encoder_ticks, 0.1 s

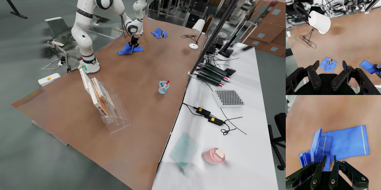R joints 65 27 2 -117 16 137 -69, 192 0 48, -21 -2 -98, 80 57 -18, 32. L joints -2 8 -1 -79 3 87 9, 594 518 485, 1 5 -100, -21 -98 -5, 85. Camera 857 -1154 869, -20 55 -81, 89 45 9
2784,2359,2074,716,2225,3602,1257,32,2022,2143,2032,1150,2085,3039,2145,85

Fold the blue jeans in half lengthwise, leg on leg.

2776,2376,2082,732,2227,3599,1253,32,2022,2143,2032,1150,2085,3039,2145,85
